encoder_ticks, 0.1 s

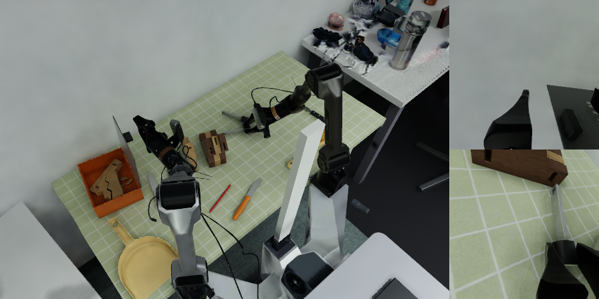R joints -17 114 -42 -86 -45 3, 365 -247 24, 50 57 -65, 87 -37 34, 28. L joints -35 98 -47 -42 -57 111, 446 152 251, 100 2 0, 1 -10 -100, 77. Camera -321 443 1147, 47 -39 -79, -64 -77 0
1854,3342,1576,1066,1534,2082,28,1648,3166,1516,1569,1400,3307,77

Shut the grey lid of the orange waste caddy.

1854,3342,1576,1066,1534,2082,16,1657,3179,1531,1592,1382,3312,78
